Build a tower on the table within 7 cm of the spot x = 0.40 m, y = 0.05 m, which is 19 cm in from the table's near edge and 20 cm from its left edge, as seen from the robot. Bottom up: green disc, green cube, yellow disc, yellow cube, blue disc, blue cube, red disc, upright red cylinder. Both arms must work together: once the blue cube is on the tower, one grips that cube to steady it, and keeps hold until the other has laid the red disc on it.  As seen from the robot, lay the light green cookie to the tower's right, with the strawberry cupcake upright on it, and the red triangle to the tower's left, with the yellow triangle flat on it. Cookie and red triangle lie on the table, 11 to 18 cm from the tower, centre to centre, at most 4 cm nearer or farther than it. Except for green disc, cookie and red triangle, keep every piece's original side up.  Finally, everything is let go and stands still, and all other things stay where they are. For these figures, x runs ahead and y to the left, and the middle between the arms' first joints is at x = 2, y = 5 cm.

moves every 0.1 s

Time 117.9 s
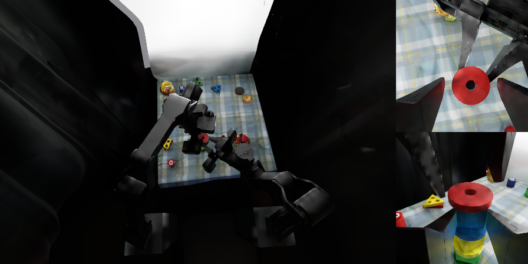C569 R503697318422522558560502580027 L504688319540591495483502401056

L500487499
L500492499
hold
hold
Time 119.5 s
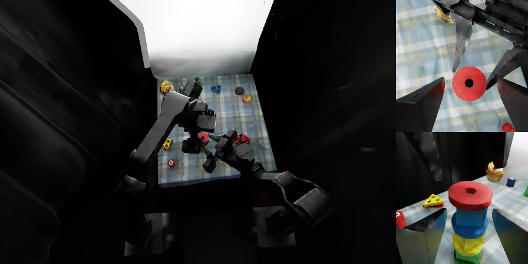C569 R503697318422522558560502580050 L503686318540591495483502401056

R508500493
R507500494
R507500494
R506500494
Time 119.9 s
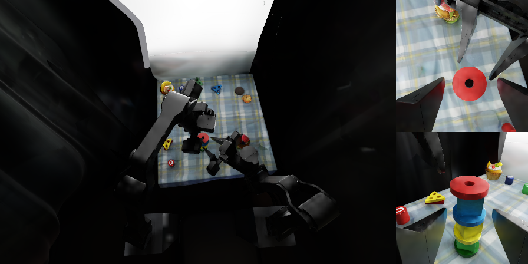C569 R507697315422522559560502580050 L503686318540591495483502401056

R504500496
R504499497499500498500
R504498497497500497500
R504499496497500496500
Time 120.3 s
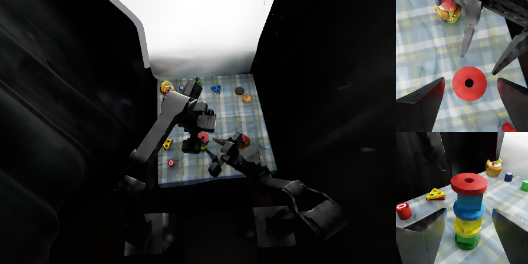C569 R508697314423526558560502580050 L503686319540591495483502401056

R504499497497500496500
R504498497497500496500
R503499498497500497500
R501493499494500493500
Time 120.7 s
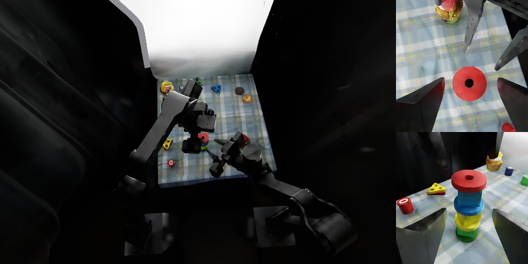C569 R509696313424532557560502580050 L503686319540591495483502401056

R500488500490500488500
R500493499492500490500
R501497499498500496500
hold
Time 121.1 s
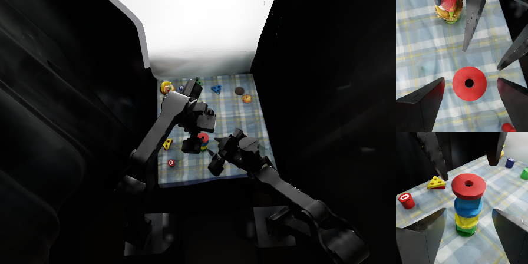C569 R510694313428545554561501580050 L503685319540591495483502401056

hold
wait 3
R510503513497506499500
R538512544491523496500
R575521572486540493500
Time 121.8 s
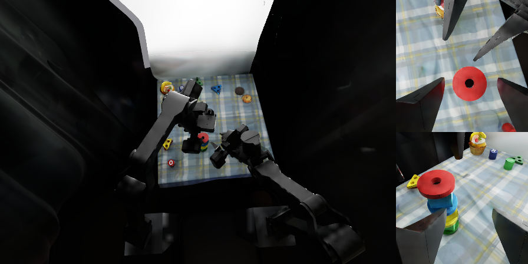C569 R519697324442552563575504566050 L503685319540591495483502401056

R603526577483550492500
R607525561484548493500
R578518535489533495500
R534508513496514497500
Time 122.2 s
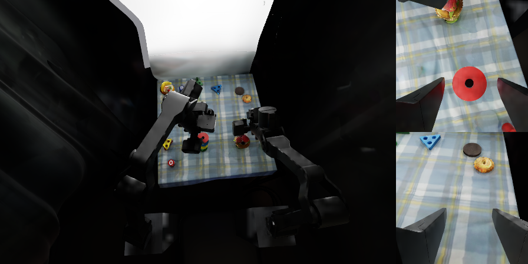C569 R553705346487568572599502516050 L503686318540591495483502401056

R505502502
hold
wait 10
L498501500
L492503500500498500500
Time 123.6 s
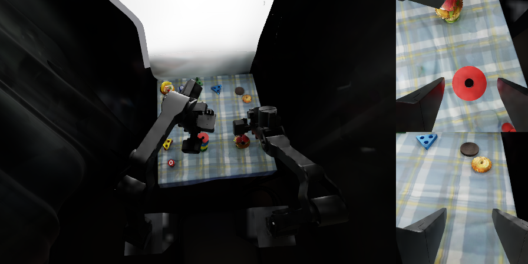C569 R553706347488568572599502515050 L503686318540591495484502401056

L485507499500495500500
L478510497500493500500
L473514495499492500500
L469518492500491500500
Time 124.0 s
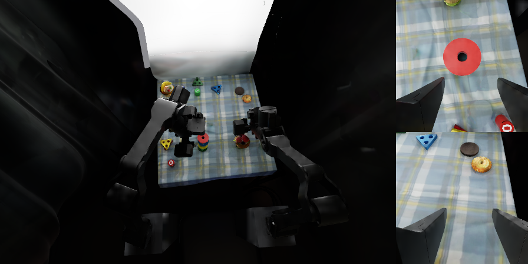C569 R553706347488568572599502515050 L494690316540591498493501400056

L465520488500489500500
L465522485500489500500
L466523482500489500500
L468524480500490500500
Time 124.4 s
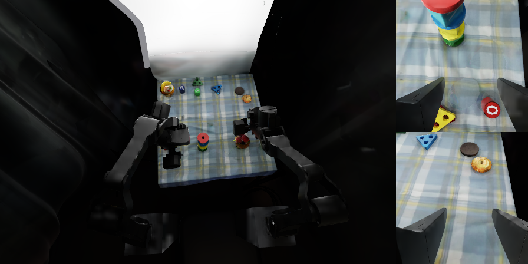C569 R553706347488568572599502515050 L480699309540591505508502400056

L471523479500490500500
L475521480500491499500
L480518482500492500500
L486514486500494500500
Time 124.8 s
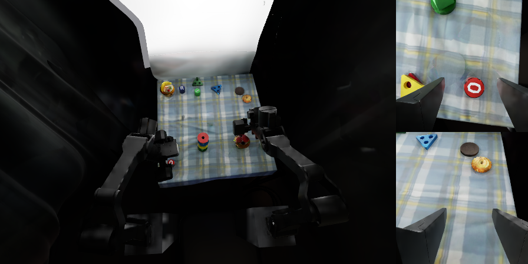C569 R553706347488568572599502515050 L471706301539591509520502402056

L492509491500497500500
L496503497
hold
hold
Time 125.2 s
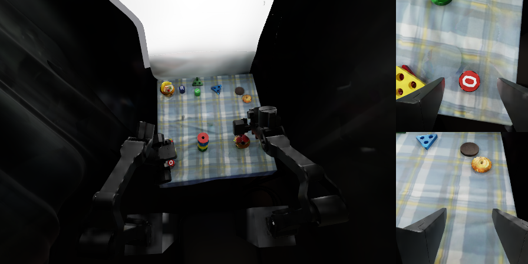C569 R553706347488568572599502515050 L470708300539591510522502402056

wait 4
L500506500500500500495
L500512500500500500495
L500511499500500500493
L500511500
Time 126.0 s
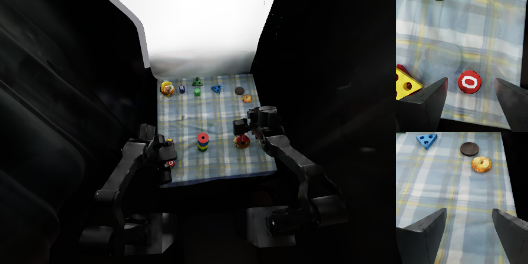C569 R553706347488568572599502515050 L470711300539591510522502402046

L500514500
L500515500
L500514499
L500510499500500500495
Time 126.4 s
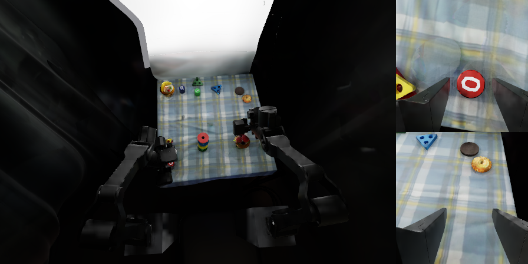C569 R553706347488568572599502515050 L470716300539591511522502402044

L500507500500500500495
L500504500500500500491
L500503500
L500502499499500500495
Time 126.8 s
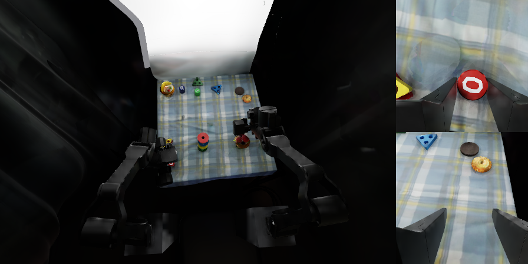C569 R553706347488568572599502515050 L470718300539591510522502402032

L500501500500500500490
L500500500500500500490
L500500500500500500490
L500500500500500500495
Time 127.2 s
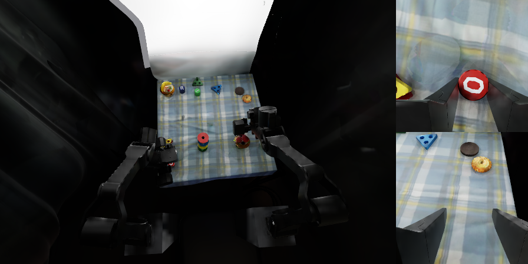C569 R553706347488568572599502515050 L470718300539591510522502402025

L500500500500500500495
L500498500500500500495
L500495500500500500505
L500490500
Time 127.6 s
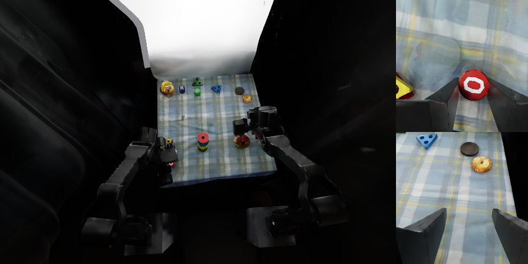C569 R553706347488568572599502515050 L470717300539591510522501402025

L500487500
L499485500
L499485500
L500485500
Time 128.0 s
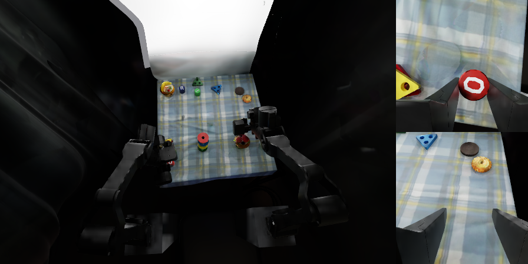C569 R553706347488568572599502515050 L470711299539591510522501402025

L501486500
L500492500
L500498500
hold
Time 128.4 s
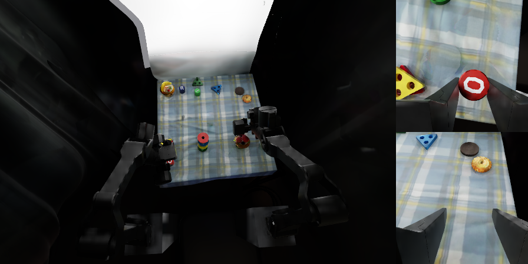C569 R553706347488568572599502515050 L470708300539591510522502402025

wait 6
L502497503500499500500
L507491508500497500500
L515481517499494501500
L523472523499491502500
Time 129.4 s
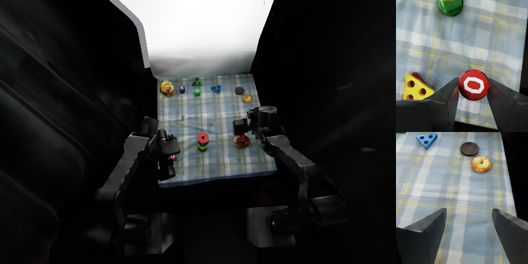C569 R553706347488568572599502515050 L474703305538592512527501404025

L531466526500489501500
L537462526500488500500
L542459522500487499500
L543458517500487499500
